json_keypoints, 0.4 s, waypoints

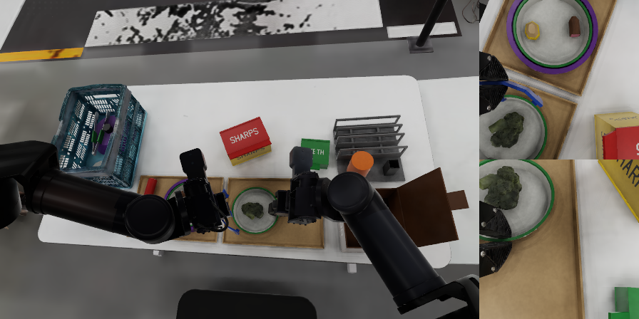R 354 -173 22, 11 29 -95, -6 -95 -30, 5. L 331 -21 96, 18 6 -98, 31 -95 0, 4. Camera 143 -205 858, 41 16 -90, 4 -99 -16
{"right": {"points": [341.5, -207.5, 136.4, 355.0, -160.9, 25.9, 353.5, -184.9, 18.5]}, "left": {"points": [309.5, -28.7, 214.1, 334.4, -32.9, 96.2, 326.9, -10.0, 96.2]}}

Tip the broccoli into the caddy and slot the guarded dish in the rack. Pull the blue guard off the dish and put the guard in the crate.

{"right": {"points": [341.5, -207.1, 136.4, 355.3, -163.9, 24.8, 354.0, -183.1, 19.0]}, "left": {"points": [308.4, -26.4, 221.1, 334.7, -29.2, 103.6, 328.5, -10.2, 103.5]}}
